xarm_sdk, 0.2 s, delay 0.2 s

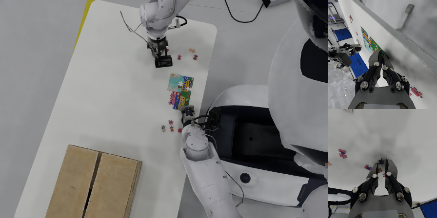R 415 -269 12, -4 7 -100, 96 28 -2, 17. L 260 -45 11, 19 -75 -64, -15 62 -77, 0. Camera 310 204 968, 4 -23 -97, -99 -16 0
right.set_servo_cartesian([414.6, -268.7, 12.1, -179.1, -4.3, 106.3])
right.set_gripper_position(133)
left.set_servo_cartesian([260.3, -44.8, 11.1, -129.7, 0.4, -166.0])
left.set_gripper_position(0)

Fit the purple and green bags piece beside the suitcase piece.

right.set_servo_cartesian([413.8, -268.4, 24.4, -178.8, -4.1, 106.5])
right.set_gripper_position(100)
left.set_servo_cartesian([258.3, -40.2, 6.2, -130.6, 0.2, -165.9])
